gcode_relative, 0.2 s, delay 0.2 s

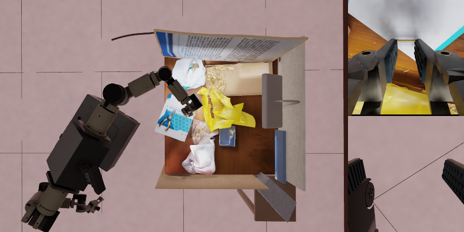R 364 -437 -262, 23 -3 -97, -2 -100 3, 76. L 603 599 31, 14 18 -97, -79 62 0, 20. Base. Head 47 62. Camera 562 514 1989, -3 -1 -100, 85 53 -3

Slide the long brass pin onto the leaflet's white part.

T1 G91 G1 X0.3 Y0.2 Z0.0
T2 G91 G1 X-3.6 Y0.5 Z-6.4 A-0.1 B-0.2 C0.0 S19.8
M100 (base) 0.0 0.0 0.1
